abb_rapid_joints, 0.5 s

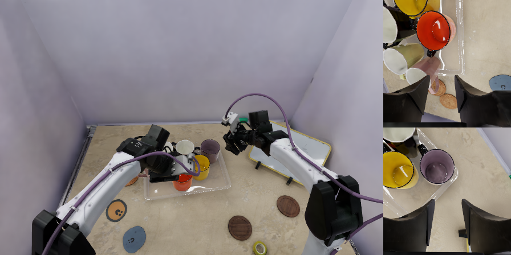R joints 11 107 89 -24 -24 -33, 487 -152 168, 58 53 -62, 76 -63 18, 48. L joints -28 97 91 -59 12 64, 347 120 178, 25 -38 -89, -96 2 -28, 43. Camera -50 45 837, 69 -4 -73, -5 -100 1
T_ROB_R: MoveAbsJ [11.4,106.9,89.4,-24.3,-23.6,-33.3], vmax, fine, tool0;
T_ROB_R: g_MoveTo 48.3;
T_ROB_L: MoveAbsJ [-27.7,97.2,91.1,-59.4,12.1,64.2], vmax, fine, tool0;
T_ROB_L: g_MoveTo 42.9;

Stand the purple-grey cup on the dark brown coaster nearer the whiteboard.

T_ROB_R: MoveAbsJ [13.0,139.9,133.1,-41.3,-36.3,-43.5], vmax, fine, tool0;
T_ROB_R: g_MoveTo 36.5;
T_ROB_L: MoveAbsJ [-30.9,119.1,112.4,-75.6,19.6,78.7], vmax, fine, tool0;
T_ROB_L: g_MoveTo 36.3;
